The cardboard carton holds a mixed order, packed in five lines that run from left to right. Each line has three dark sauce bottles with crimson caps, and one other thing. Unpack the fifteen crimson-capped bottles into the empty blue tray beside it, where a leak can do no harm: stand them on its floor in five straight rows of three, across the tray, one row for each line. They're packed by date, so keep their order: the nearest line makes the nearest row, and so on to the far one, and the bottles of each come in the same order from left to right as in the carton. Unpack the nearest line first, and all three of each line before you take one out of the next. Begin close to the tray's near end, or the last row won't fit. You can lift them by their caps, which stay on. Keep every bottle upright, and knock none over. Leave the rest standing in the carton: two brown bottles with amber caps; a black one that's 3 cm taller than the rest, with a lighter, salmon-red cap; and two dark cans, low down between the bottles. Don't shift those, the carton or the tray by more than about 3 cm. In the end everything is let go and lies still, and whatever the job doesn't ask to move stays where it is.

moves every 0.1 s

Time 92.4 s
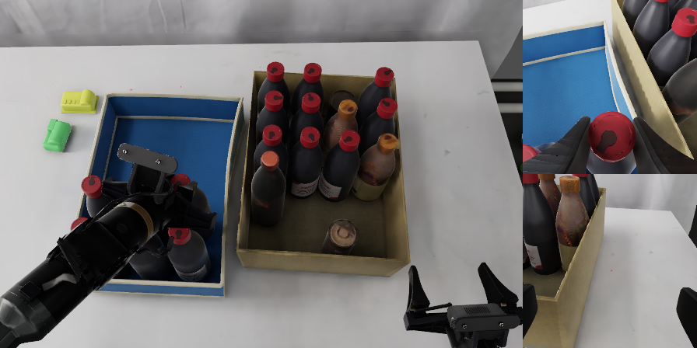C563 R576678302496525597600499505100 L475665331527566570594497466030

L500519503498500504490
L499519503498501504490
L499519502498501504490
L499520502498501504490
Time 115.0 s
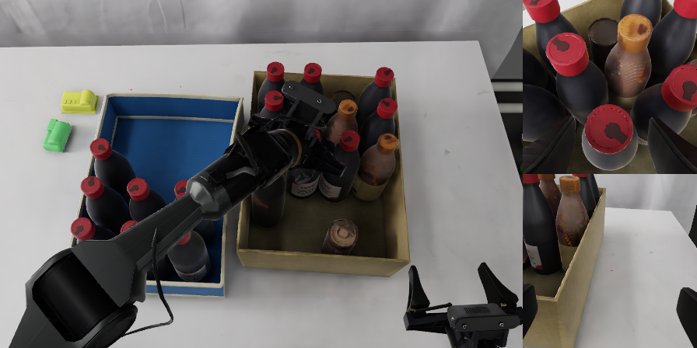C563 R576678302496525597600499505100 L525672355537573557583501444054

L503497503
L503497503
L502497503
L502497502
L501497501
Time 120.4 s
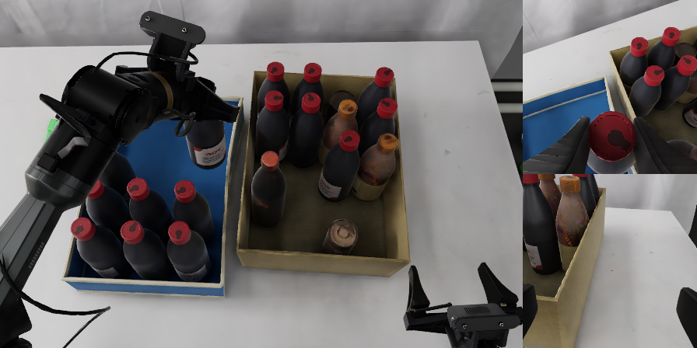C563 R576678302496525597600499505100 L481638354526572564592501462031

L471530497500496499490
L472531497500496499490
L472531497499496499490
L472531497499497499490
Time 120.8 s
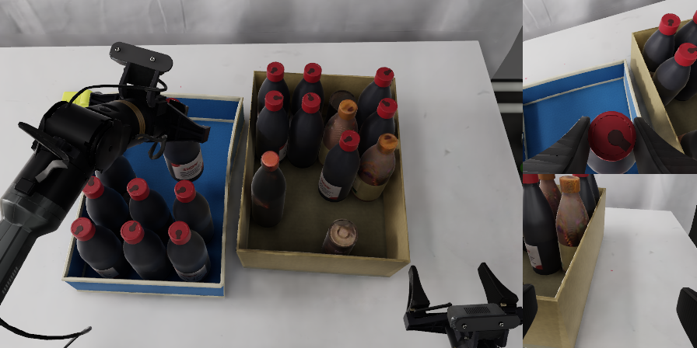C563 R576678302496525597600499505100 L470648352523572566594501467031

L472532497500497499490
L474533497500497500490
L476533497500496500490
L484523499
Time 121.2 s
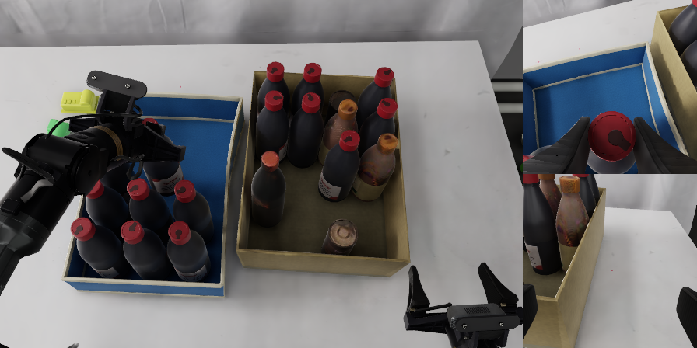C563 R576678302496525597600499505100 L461658350519572567596501471031

L489522500
L492521500499499498490
L493523500
L495520499
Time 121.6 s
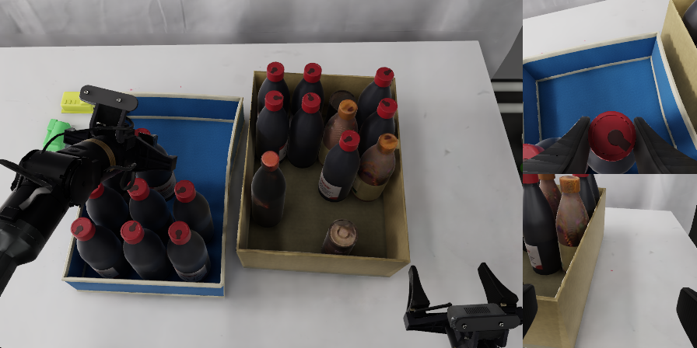C563 R576678302496525597600499505100 L457664349519572567596501472031

L499518500
L501515501
L502514501
L502514501
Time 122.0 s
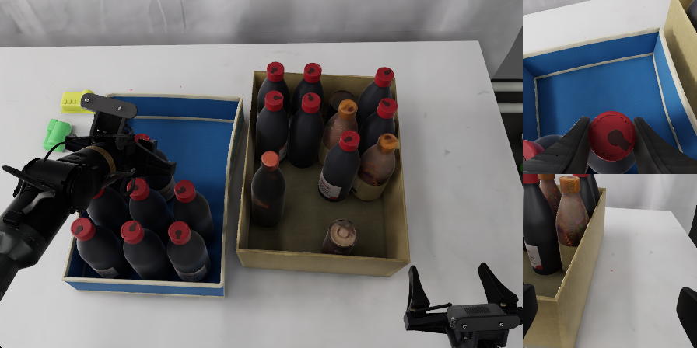C563 R576678302496525597600499505100 L457667349519571568596501472031

L502516501
L502517501
L502517501
L502515501
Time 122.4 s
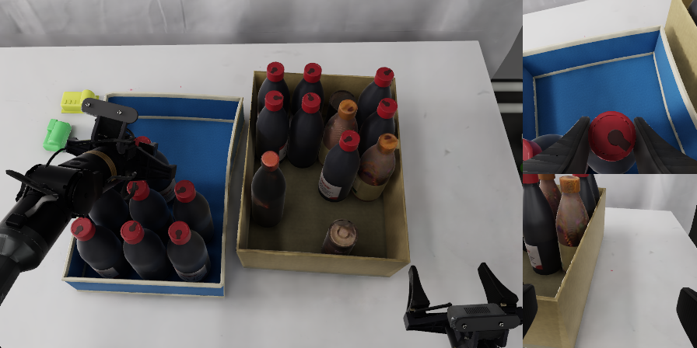C563 R576678302496525597600499505100 L457669349520570568596501472031

L502513501
L502512501
L502512501
L502510501
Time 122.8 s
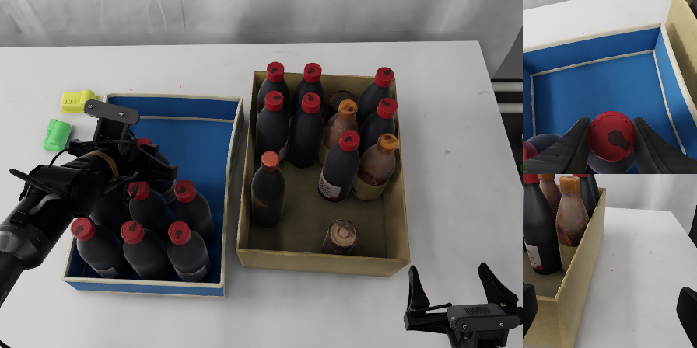C563 R576678302496525597600499505100 L457671350520571567596500472031

L501506500
L501502500
hold
hold
L500500500500499500524
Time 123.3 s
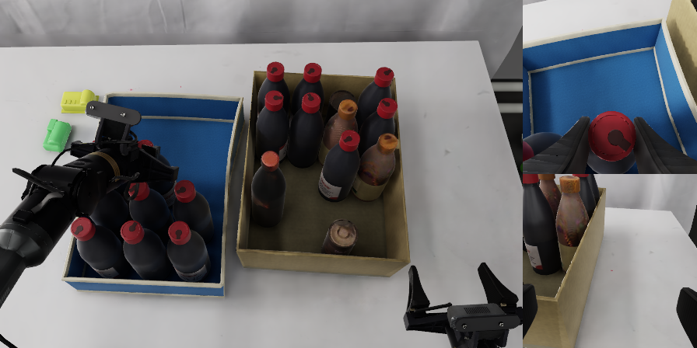C563 R576678302496525597600499505100 L457672350520572567596499472033

L500500500500499500524
L500490497500500501519
L500486490497501502500
L511485489496503502500
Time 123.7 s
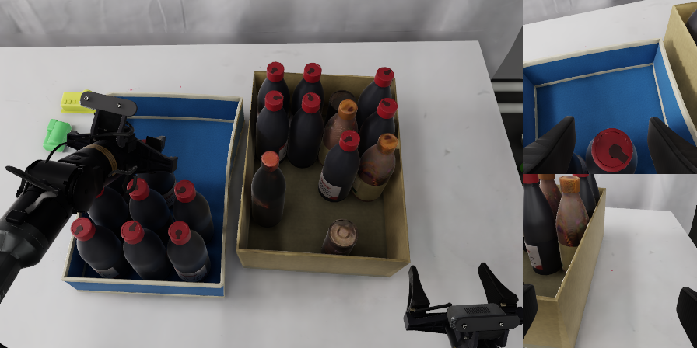C563 R576678302496525597600499505100 L458664351520567571596500472053

L523488489495505502500
L532495492494507502500
L536502494494507502500
L538510496493507503500
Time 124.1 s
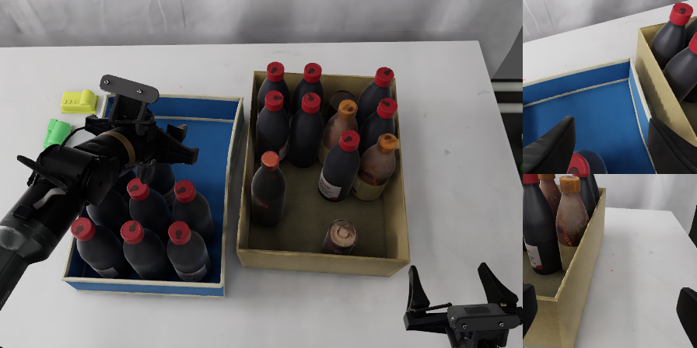C563 R576678302496525597600499505100 L469656352527565571594499465053

L538515497492507503500
L538516497493507504500
L538516497493507504500
L538516498493507504500
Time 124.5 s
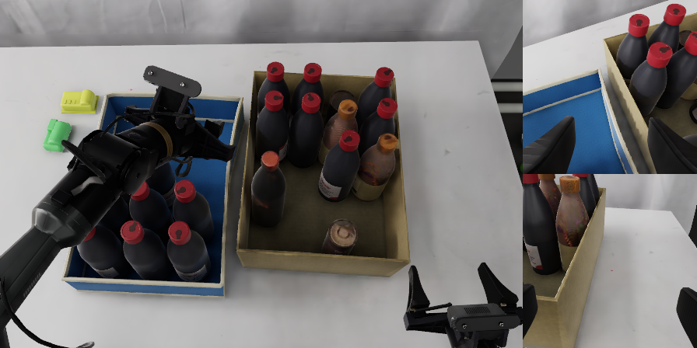C563 R576678302496525597600499505100 L484655353533565568590499457053

L538517498494507505500
L537517498494507505500
L538518497494507505500
L537519497494507505500
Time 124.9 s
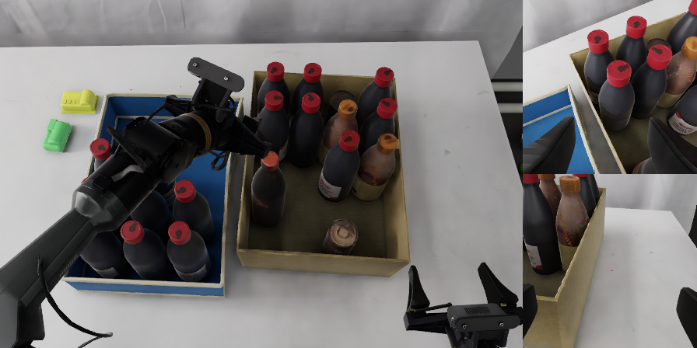C563 R576678302496525597600499505100 L498654355539565565586499449053

L537520496494507505500
L537521494494508505500
L537523492494508505500
L537524491495508505500
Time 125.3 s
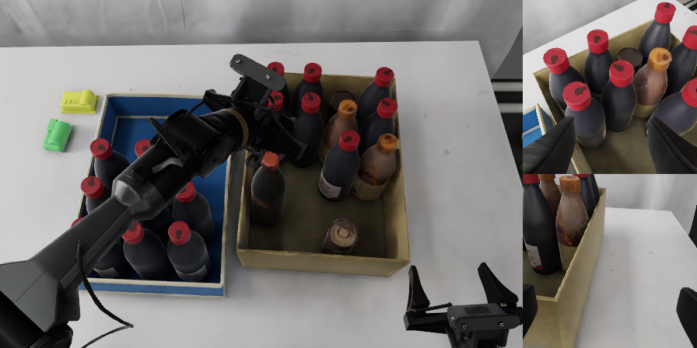C563 R576678302496525597600499505100 L512655356545564562581500441053

L538525490495508505500
L538526489495508505500
L537526489495508505500
L523524491494506505500
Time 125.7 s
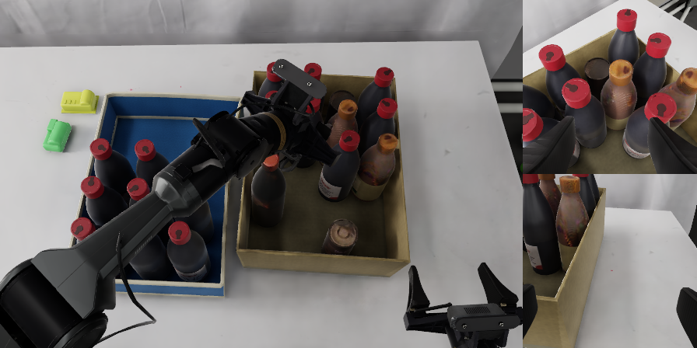C563 R576678302496525597600499505100 L526657355551564558575500434053

L520524491494505505500
L518523491495505505500
L518523492495505505500
L514523492495504506500
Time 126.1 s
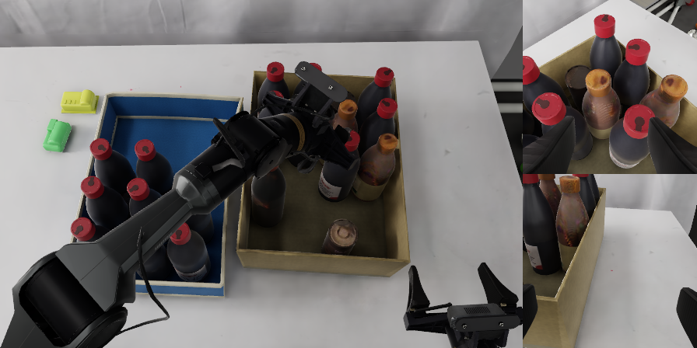C563 R576678302496525597600499505100 L533658354554563556572500430053

L512523492495503506500
L509523492495503506500
L507522493495503506500
L505522494495502506500
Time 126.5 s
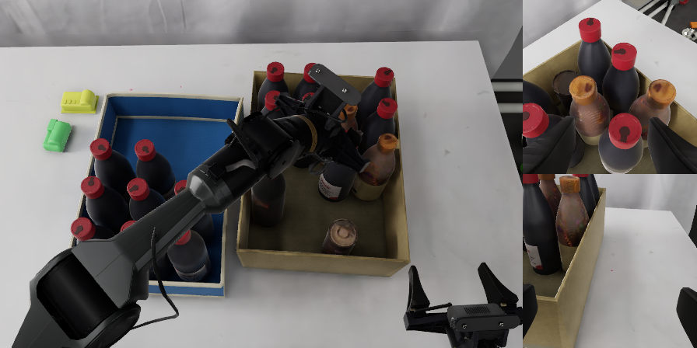C563 R576678302496525597600499505100 L537659354555563554570500428053

L505522494495502506500
L505522493495502505500
L505522493495502505500
L503521493495502505500
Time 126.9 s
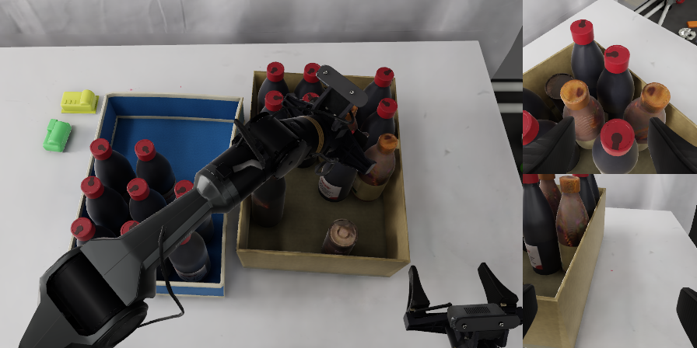C563 R576678302496525597600499505100 L540660354556563553569500427053

L500520494495501506500
L498520494495501506500
L497520494495501506500
L497520495495501506500
